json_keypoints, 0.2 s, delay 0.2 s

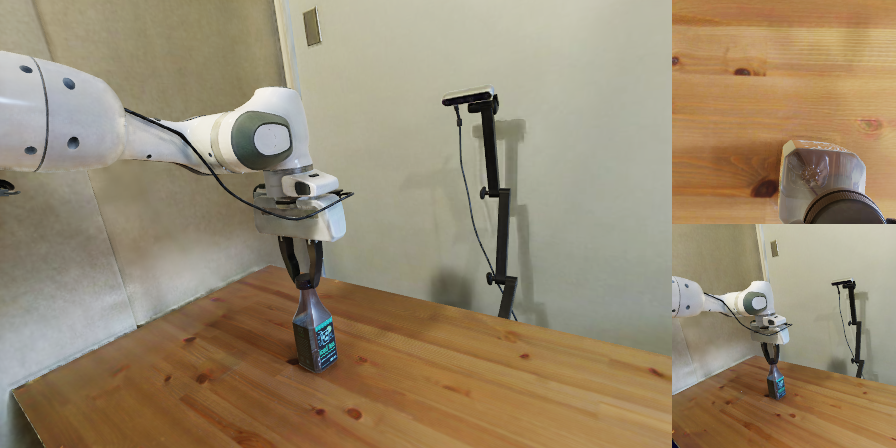R 642 -25 192, 0 0 -100, -3 -100 0, 41. Camera 166 -479 472, 76 59 -27, 58 -81 -12
{"arm": {"points": [642.4, -24.1, 312.0, 643.2, 5.7, 191.9, 641.5, -55.0, 192.2]}}

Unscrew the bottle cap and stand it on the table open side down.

{"arm": {"points": [602.8, -25.2, 355.2, 603.5, 1.9, 235.2, 602.3, -52.5, 235.2]}}
